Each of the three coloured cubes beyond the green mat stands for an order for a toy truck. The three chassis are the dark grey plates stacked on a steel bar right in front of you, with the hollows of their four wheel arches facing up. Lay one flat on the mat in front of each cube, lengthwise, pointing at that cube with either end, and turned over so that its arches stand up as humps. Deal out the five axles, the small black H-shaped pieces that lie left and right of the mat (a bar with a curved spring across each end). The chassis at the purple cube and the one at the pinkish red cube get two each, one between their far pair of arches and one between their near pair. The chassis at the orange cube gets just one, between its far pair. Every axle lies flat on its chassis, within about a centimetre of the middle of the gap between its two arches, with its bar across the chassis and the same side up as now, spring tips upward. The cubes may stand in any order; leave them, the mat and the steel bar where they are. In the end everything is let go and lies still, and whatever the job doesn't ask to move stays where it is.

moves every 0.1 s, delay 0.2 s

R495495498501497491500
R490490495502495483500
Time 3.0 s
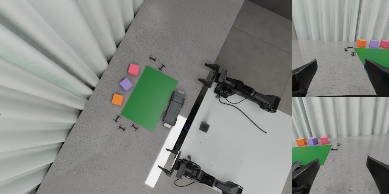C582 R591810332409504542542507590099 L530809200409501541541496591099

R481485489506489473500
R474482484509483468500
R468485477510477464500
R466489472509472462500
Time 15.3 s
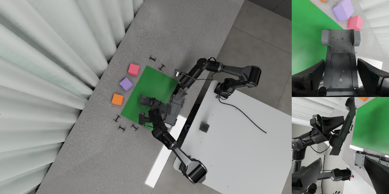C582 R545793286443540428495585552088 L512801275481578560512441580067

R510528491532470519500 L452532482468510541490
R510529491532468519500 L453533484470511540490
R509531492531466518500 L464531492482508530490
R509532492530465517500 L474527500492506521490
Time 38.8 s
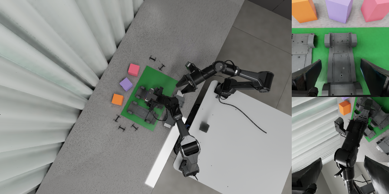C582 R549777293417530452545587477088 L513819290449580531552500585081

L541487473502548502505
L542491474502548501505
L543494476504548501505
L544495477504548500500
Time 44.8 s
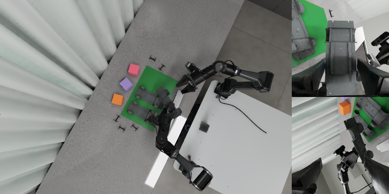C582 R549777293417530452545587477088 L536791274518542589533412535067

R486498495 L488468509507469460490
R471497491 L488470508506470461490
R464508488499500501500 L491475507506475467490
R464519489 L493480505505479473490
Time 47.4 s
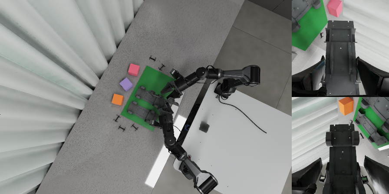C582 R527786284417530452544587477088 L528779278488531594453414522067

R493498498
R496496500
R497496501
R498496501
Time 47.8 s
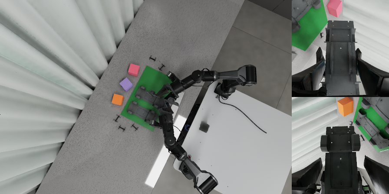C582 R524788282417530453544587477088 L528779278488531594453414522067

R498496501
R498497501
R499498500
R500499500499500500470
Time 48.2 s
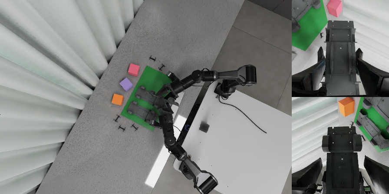C582 R524787282416529454543587477088 L528779278488531594454414522067

R500500500500500500470
R500500500500500500484
R500500500500500500492
R500500500500500500492
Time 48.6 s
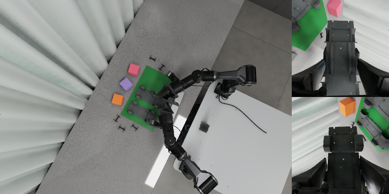C582 R523787283416529454543587476067 L528779278488531594454414522067

R500500500500500500492
L500500500500499500518
L500500500500499500518
L500500500500500500512
hold
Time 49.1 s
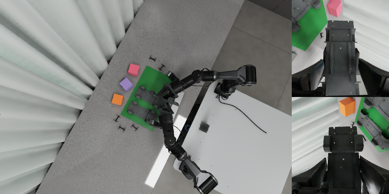C582 R523787283416529454543587476067 L528779278488531594454414522083

hold
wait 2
L501494486
L503488472
R500505507510498498490 L493500461490505509500
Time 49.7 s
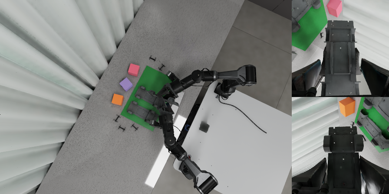C582 R523787283416529454543587476067 L528778278488530595454414522084

R499510514519495495490 L482518457481511517500
R498519523533492492490 L469534462472515525492
R498527531542490490490 L463541468469518530492
R498534538548490489490 L457547473467518531488
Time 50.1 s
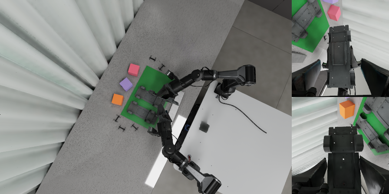C582 R523789285420539455547588494067 L524777264491541591471412537081

R496536544550491489490 L453550473466518531491
R494536547551492490490 L452551473467518532488
R492535547551492492490 L451551472467518532491
R491534545552491494490 L451552471467518533488
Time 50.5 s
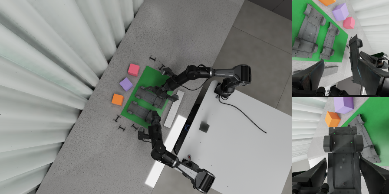C582 R524801297436571472555569548067 L512790256490568573512428569065

R490533545552490495490 L450552471467518534491
R488534544550489497490 L449552472468518535488
R487536542547489498490 L447552473469518536492
R488534529532492501490 L457550478476514528494
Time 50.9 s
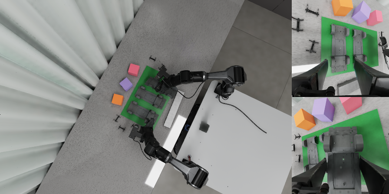C582 R525816310449586507552525582067 L499806248477584549548466581050

R487529517518494505490 L467545484482510522500
R488513507509496507490 L479528491490506514500
R488500504505496508490 L486513495495503510500
R489492503504496507490 L489504497497502508500
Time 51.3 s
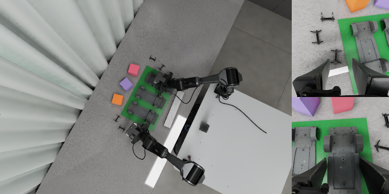C582 R524829317452584524547501588067 L491821242465587534562494578045

R490490503504496507490 L490502497497502507500
R491490503504496506490 L491502497497502506500
R491490503504496506490 L491502497498501506500
R493491503504497505490 L493502498498501505500
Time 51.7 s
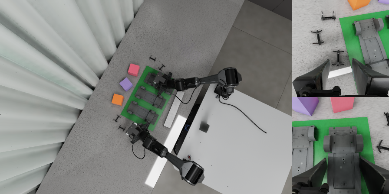C582 R524829317451583524547502588067 L490822242464587534563496578045

R495493502503498504490 L495501499499501503500
R498494501502499503490 L497500499
R499496501
R500498500
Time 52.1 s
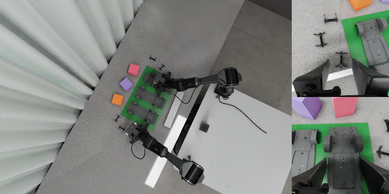C582 R522828318447581526544501590067 L489822242461586533564500577045

hold
hold
hold
R499505501499500499490 L498511503
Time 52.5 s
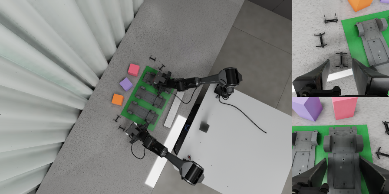C582 R522827318446580526544501590067 L489822242460586533564500577045

R499511503 L496522506
R499514502 L497526506
R499517502 L499524505
R500513503 L501512504
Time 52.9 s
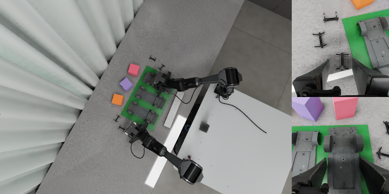C582 R521828318445580525543502590067 L487828242460586532564501577045

R500509503 L501504504
R500506503 L502501503
R500506503 L503501503
R500506503 L503501503
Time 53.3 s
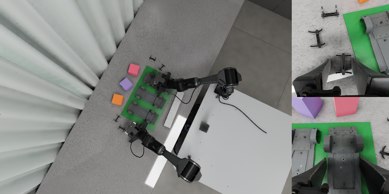C582 R521830318445580525543502590067 L487831243460586532564501577045

R500506503 L503501503
R500505503 L503501502
R500503502 L502501502
R500501501499501500516 L502501501500501499476
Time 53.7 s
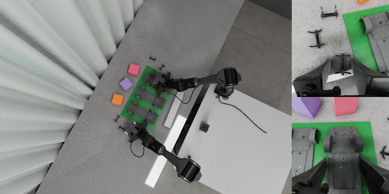C582 R521831318446580525544501590067 L487831243460586533564501577045

R500500500499501500516 L502501500500501499476
R500500500500501500510 L501501499499500500488
L500500498499500500492
L500500498499500500492
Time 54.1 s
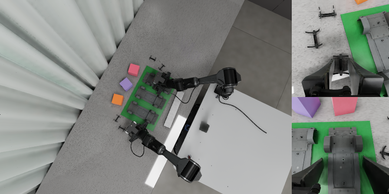C582 R521831319446581525544501590082 L487831244460585533565500576029

L500500499499500500492
R502486499 L501484499
R503471498 L501467499
R509461511503492491496 L505451521499514504490
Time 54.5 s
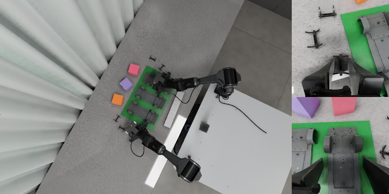C582 R521831319447581526545502589082 L488831244461586533564500576029

R515455523505484484500 L507438544501528508490
R521466532505472478491 L511446564500542512490
R524479535503465475493 L515459575500549512490
R522493530499458479490 L517479579499552512490
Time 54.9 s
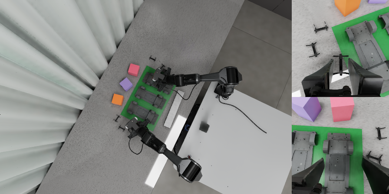C582 R524819325455586523532492594075 L489815254465585540581506558029

R519503523495454483493 L519488579499553512490
R514512517493452492491 L520496579500552512490
R510515512491451499493 L520501578500552512490
R505516509491452508491 L519506565501544510490
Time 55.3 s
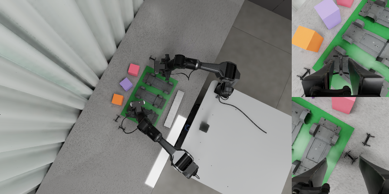C582 R529818338468595503483491598063 L493815279483584552598518502029

R502515506490454513494 L518510552502536507490
R499513502491463514495 L513500530503521503490
R497512499491471514500 L510487515505510501490
R497506492492483509500 L508477506506503500490
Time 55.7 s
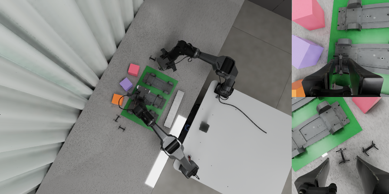C582 R530824345464591481438492578053 L495825296500585552588525460029

R497500488492491506500 L507473505506502500490
R497496485492497503500 L507473505506501500490
R498495485492499502500 L507473505506501500490
R498495485492500502500 L506477503505501500490
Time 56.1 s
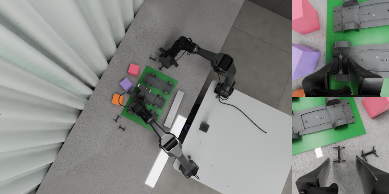C582 R529826346462589474428488568052 L496826297501585552587525458029

R498495485491500502500 L504482502504501500490
R499496487492500501500 L503489501
R500497491495500501500 L501496500
R501498494497500500500
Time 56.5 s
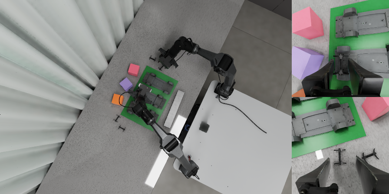C582 R529825344460587471428490569052 L497820298501583556587527459029

R501499497
R500498498
hold
hold
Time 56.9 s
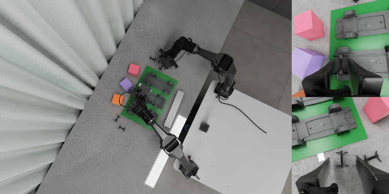C582 R529825343460586469428492569052 L497820298501583556587527459029

hold
R499510499498499499500 L500509500499500499490
R498521497497498497500 L500518501498500497490
R498526498497498496500 L499523501497500496490
R499527499497498496500 L499527501497500495490
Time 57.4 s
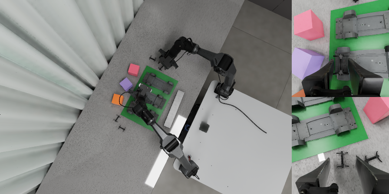C582 R528827343461586467428493569052 L498820298502583556587526458029

R499518499498498498500 L498521500497500496490
R498510499 L498513500
R499505500 L499507499
R499504500 L499505499
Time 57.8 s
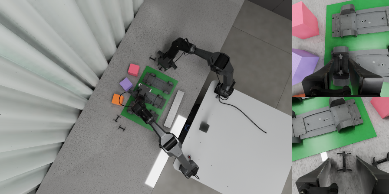C582 R529833342465586464426498567052 L498826299505584554588522457029

R499504501 L499505499
R499504501 L499505499
R500503500 L499504500
R500502500 L500503500
R500502500501500499469 L500502500500500500514
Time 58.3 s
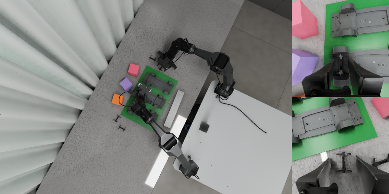C582 R528833342464586464426498567052 L498826299506584554588522457029

R500502500501500499469 L500501500500500500512
R500501500500500500483 L500500500500500500508
R500501500500500500493
R501501500500500499493
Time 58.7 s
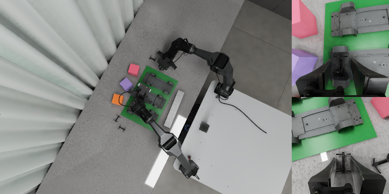C582 R528833342464586464426497567029 L498827299506584554588521457039

R501501500500500499493
R501486499502502502490 L500485498502499502500
R501471499504503504490 L500469496504497503500
R489455486507499508490 L490460478505484501500
R476442473509494512490 L480456461506471499500
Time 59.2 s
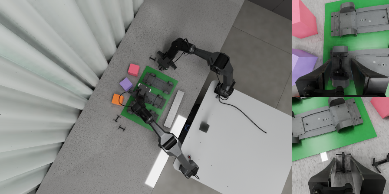C582 R528832342463586465427496568028 L498825298506584554588522457040

R461456457508485513490 L468469446505458496500
R454473448507480511490 L461482439504452494500
R460497455506481507490 L459494436504449493506
R468513465504484504490 L458501436503449492506
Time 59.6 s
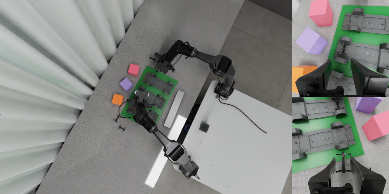C582 R517818331457584468420482558028 L492813283488582557598518495040

R481510482503490503490 L458507435503449493506
R489499496502496504490 L458511434503449493500
R493490502502499505490 L458516434502450494500
R494486503502501505490 L458519435502451494500
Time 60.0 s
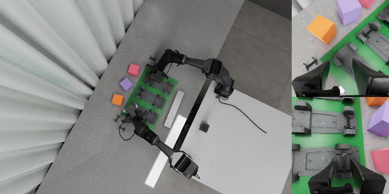C582 R511826320464585463412482544028 L482815262468583545586506550047

R494486503502501505490 L463520445501459496500
R495486503502501504490 L469518455500467498500
R496488502501500504490 L478512472499481501500
R498491501 L486508486498492502500
